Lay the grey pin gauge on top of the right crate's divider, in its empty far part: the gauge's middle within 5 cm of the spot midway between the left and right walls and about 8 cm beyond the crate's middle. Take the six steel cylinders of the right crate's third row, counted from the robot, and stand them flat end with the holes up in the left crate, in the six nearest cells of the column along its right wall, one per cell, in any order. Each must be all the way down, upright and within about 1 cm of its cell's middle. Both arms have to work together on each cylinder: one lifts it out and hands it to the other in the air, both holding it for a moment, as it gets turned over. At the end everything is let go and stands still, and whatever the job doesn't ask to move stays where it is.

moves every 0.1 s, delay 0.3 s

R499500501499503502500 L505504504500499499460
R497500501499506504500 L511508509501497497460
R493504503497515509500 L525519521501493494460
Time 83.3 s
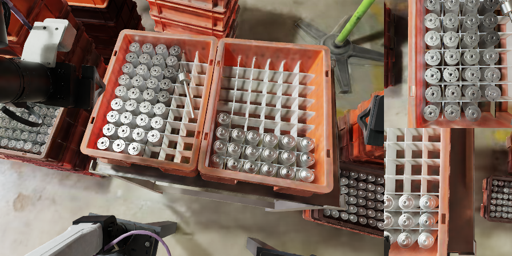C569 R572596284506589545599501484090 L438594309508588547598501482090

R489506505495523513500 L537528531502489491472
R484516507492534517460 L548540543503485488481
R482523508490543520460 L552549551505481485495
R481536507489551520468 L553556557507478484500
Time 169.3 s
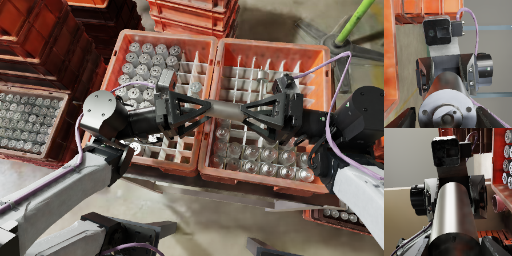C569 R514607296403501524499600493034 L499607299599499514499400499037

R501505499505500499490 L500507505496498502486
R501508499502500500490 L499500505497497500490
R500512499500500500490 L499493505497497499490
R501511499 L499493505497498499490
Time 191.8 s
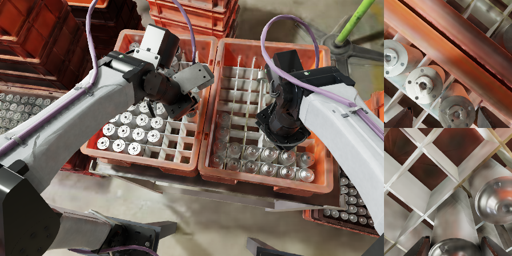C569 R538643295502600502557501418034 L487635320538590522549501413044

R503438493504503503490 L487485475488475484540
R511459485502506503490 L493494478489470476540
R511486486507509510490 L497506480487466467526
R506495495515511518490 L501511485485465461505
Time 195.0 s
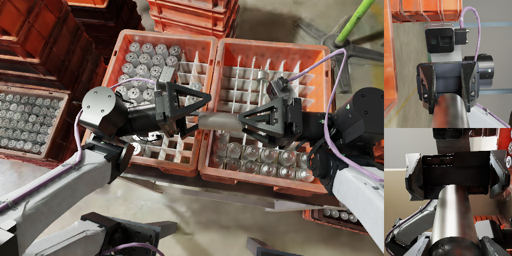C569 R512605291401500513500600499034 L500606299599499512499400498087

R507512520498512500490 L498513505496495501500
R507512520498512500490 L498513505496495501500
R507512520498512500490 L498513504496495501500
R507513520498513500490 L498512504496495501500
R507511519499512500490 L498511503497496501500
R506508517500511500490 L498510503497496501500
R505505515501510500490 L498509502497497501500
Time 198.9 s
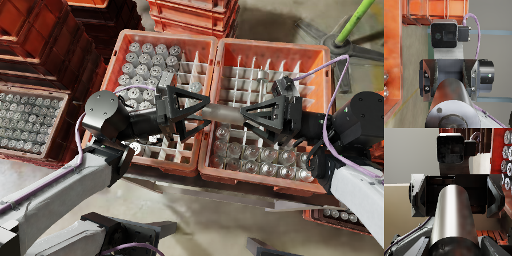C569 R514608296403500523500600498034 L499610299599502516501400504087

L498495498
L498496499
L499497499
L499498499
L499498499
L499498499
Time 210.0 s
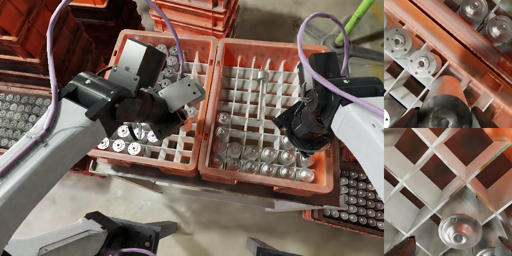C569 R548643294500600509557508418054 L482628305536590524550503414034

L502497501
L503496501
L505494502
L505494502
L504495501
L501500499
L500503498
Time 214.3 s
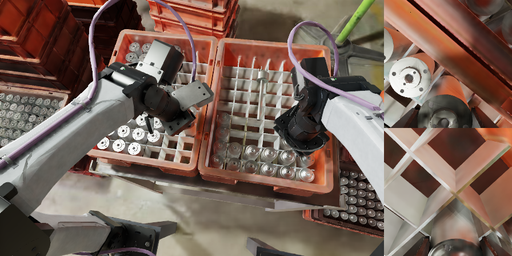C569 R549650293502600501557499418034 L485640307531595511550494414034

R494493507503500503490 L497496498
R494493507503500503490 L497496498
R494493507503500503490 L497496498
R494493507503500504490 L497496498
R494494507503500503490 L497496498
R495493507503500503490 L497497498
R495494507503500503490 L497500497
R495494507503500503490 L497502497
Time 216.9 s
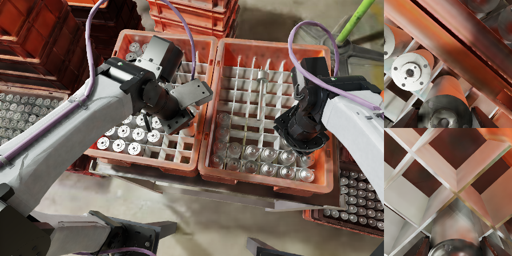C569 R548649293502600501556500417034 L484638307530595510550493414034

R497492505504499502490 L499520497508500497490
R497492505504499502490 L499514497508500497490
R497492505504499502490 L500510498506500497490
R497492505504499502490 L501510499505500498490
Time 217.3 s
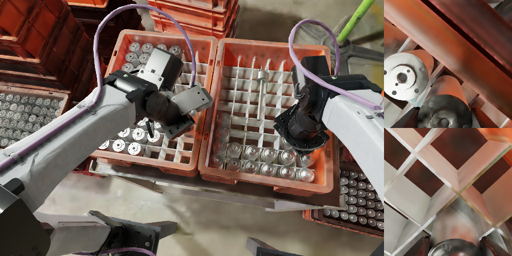C569 R548649294502600501556500417034 L484645306530595512550495413034

R497492505504499502490 L501512499504500498490
R497492504504499502490 L501517499
R497493504504499502490 L500516497
R497495504503499502490 L500516497
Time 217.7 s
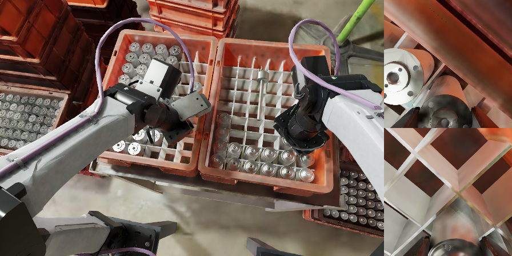C569 R548649294502600501556500417034 L483649306532593516550498413034

R497497504 L500516497
R498498504 L500516497
R498498504 L500516497
R498498504 L500516497
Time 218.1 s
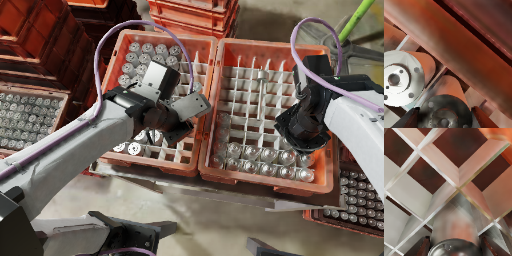C569 R548647294501600503556502417034 L483649306533593518550499413034

R498498504 L500510497500500501514
R498498504 L500504498500500501511
R498498504 L499494497500499501508
R498498504 L496484495
R498484501501499501490 L495467494
R499470498500499501490 L493454493
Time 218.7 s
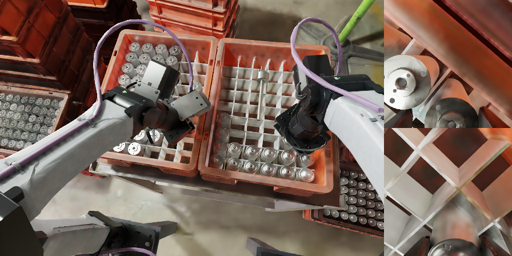C569 R548647294501600503556502417034 L484648308534592520550500413044

R499448498 L491449489497498501500
R499433498 L487453483493495500500
R499426499 L486463479490489495500
R499426499502500501490 L488470479489484490500
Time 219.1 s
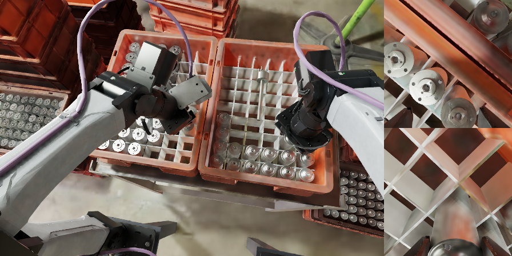C569 R548642294501600502556501417034 L486634311537590524550503413044

R501445492502503501490 L493484479487476481540
R501466484501505504490 L498494482487471473540
R494488486508508512490 L503504485485468465526
R488496496518511519490 L507509490484466459505
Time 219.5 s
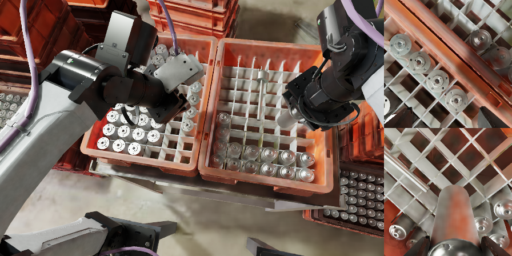C569 R544616300493598516556517419034 L484616310543586528558498418053

R482498510530510528490 L511506496483468454500
R478495524538509533490 L513502500483471451500
R474491538544503536490 L514497502482476450500
R470484548549498537490 L515495502482481450500
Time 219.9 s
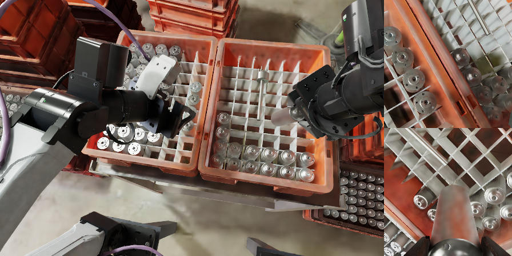C569 R539608294479594528549535420034 L483615305560572535574468440087

R469475552552491536490 L515493501481487451500
R468466551555486535490 L514492500480491452500
R470460546558479531490 L511490499480496455500
R470457540562474529490 L510489498481500458500
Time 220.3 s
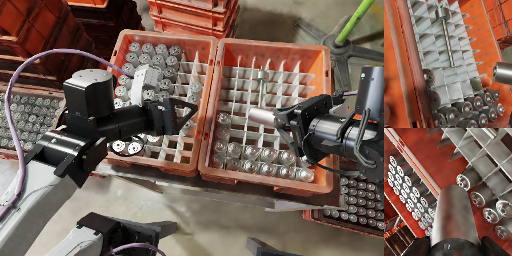C569 R531612295453569554527570434034 L486616304578547542561428467087

R474458532560471524490 L508491498482504464500
R478464525559469520490 L506493496484506470500
R484470516553471515490 L505492494488507477500
R488473507548474511490 L504494491490507482500
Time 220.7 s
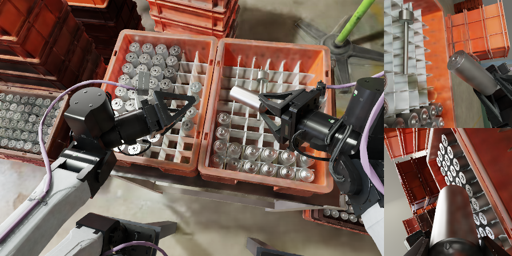C569 R524610304435539565513590459034 L489614305589520541527405487087

R489480492540473509490 L511498488493508488500
R489488479531472506490 L517503485494509493500
R488498467521470504490 L523505483495511497500
R487506460511471502490 L526505483496512499500
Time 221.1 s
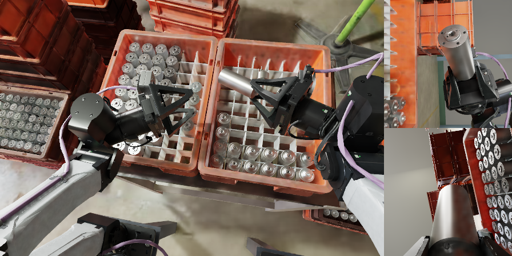C569 R520607310421514560504598482034 L491611306594504533505400498087

R490508466505478501490 L518501489496509499500
R494512475502484501490 L511498494497507500500
R499514489500493500490 L504502496496504500500
R502514499 L502507497495502501500
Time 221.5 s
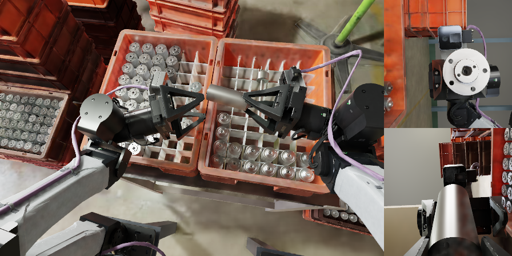C569 R515605300406501533500600497034 L497609301598501521501400499087

R504513507499505500490 L501512497494500501500
R505513510499507500490 L501513497493499501500
R505512512499508500490 L501513498494499501500
R505513512499508500490 L500513499494499501500
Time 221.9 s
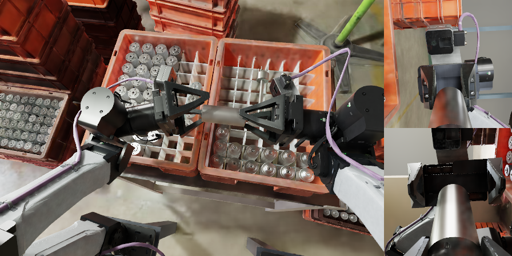C569 R513605293401500517500600499034 L499606300599499515500400496087

R505513512499508500490 L500513499494498501500
R505512513499509500490 L500513499494498501500
R505512513499509500490 L500513499494499501500
R504512513499509500490 L500513499494498501500
R505513513499509500490 L500513499494498501500
R505513513499509500490 L501513499494498501500
R505512513499509500490 L500513499494498501500
R505512513499509500490 L500513499494498501500
R505513513499509500490 L500513499494498501500
R505513513499509500490 L500513499494498501500
R505512513499509500490 L500513499494498501500
R505513513499509500490 L500513499494498501500
R505513513499509500490 L500512499495498501500
R505512513499509500490 L500509500496499501500
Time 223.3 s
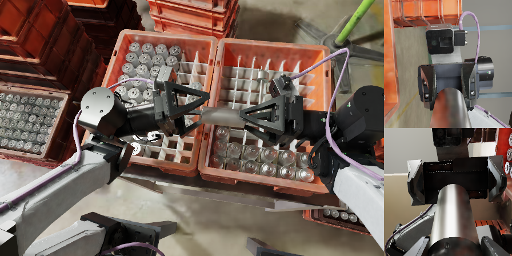C569 R513605293401500516500600499034 L499606300599499515500400497087

R505513513499509500490 L499507501
R505513513499509500490 L499507501
R505513513499509500490 L499506501
R505513513499509500490 L500506501
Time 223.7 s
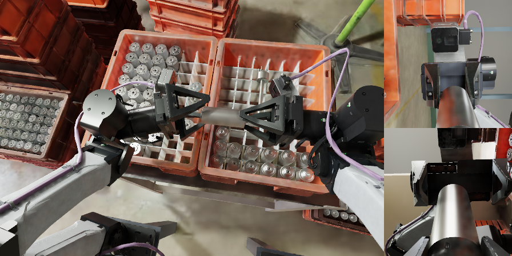C569 R513605293401500516500600499034 L499608300599500515500400500087

R505512513499509500490 L500506501
R504512512498508500490 L500506501
R504508511499507500490 L499506501
R503505510500506500490 L499506501
R503505509500506500490 L499506501
R503505509499506500490 L500506501
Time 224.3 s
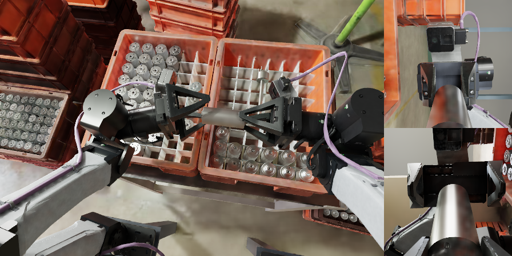C569 R513607293402500517500600498034 L499608300599500515500400500087

R503505509499506500490 L500506501
R503505508499506500490 L500506501
R503505508499506500490 L499506501
R503505508499505500490 L499505501
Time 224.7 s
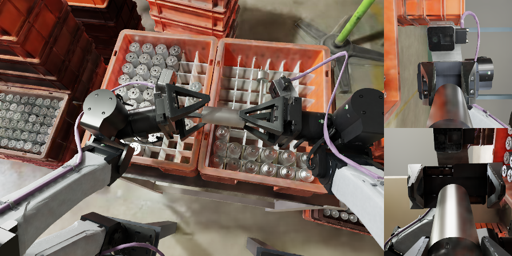C569 R513607294402500518500600499034 L499608300599500515500400501087

R503505508499505500490 L499505501
R503505508499505500490 L499505500
R503505508499505500490 L500505500
R503505508499505500490 L500505500
R503505507499505500490 L499505501
R503504506499504500490 L499505501
R502502503 L499505501
R501501502 L500504500
L499504500
L499504500
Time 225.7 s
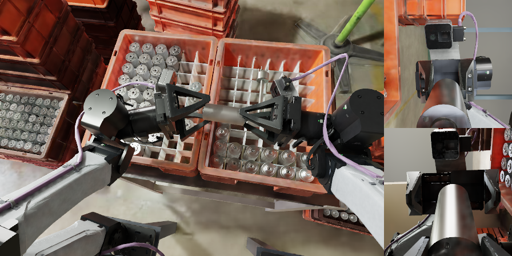C569 R513608295402501521500600497034 L499608300599500515500400501087

L499504500
L500504500
L500504500
L499503500
L499502501
L500502501
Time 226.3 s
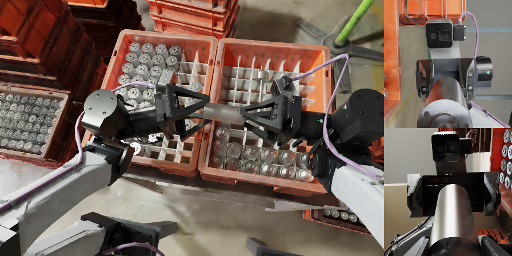C569 R513608296402501522500600497034 L499609300599501515500400501087

L500502500500499500460
L500502500500499500460
L499502501500499500460
L500501501500499500470
L500500501500500500478
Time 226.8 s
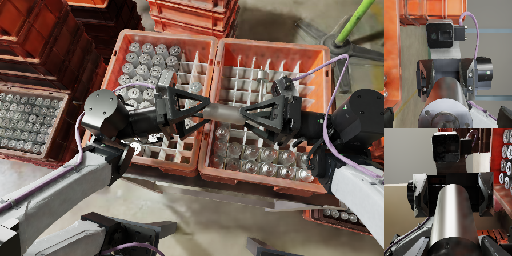C569 R514609296403501522500600497034 L499609300599501515501400502059

L500501501500500500486
L500501500500500500486
L500501500500500500486
R500504499497500501490 L500494501500499499490
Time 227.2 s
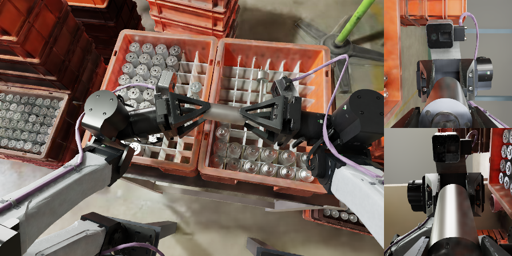C569 R514609296403501522500600497034 L499609300599501516500400502034

R500510499493500501490 L500487501500499498490
R500510499493500501490 L500488501
R500508499494500501490 L500487501
R500507499495500501490 L500486501502499497490
R500507499496500500490 L500485501503500497490
R500506499496500500535 L500485501503500497490
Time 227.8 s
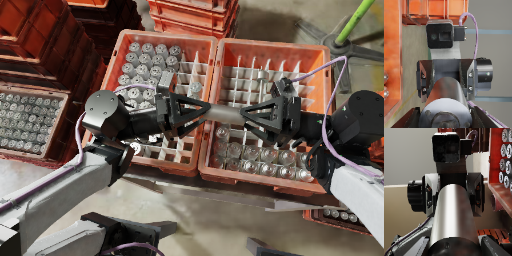C569 R514609296403501522499600495034 L499610300599501516501400504033

R500506499496500500535 L500485501504499497490
R500506499496500500525 L500483501505499497490
R500506499494500501500 L500478501509500496490
R500506499493500501500 L500474501511500496490
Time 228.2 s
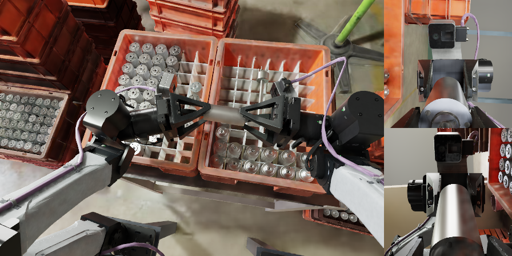C569 R514610296403501522500600495055 L499611300599503516502400508033

R500506499493500501500 L501472500513501495490
R504507498491502501500 L496472501513501495490
R509508498491504501500 L492471502514501495490
R514508496491507502500 L487471502514501495490
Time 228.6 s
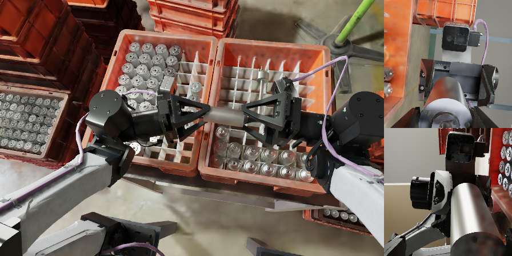C569 R514609296403500523500600499067 L499613300598505517503401513033

R518509494490509502500 L482471503515502496490
R513509495488508502500 L484472500518502497490
R507508497487506503500 L489472496521502499490
R500511499481506504500 L494471491526503503490
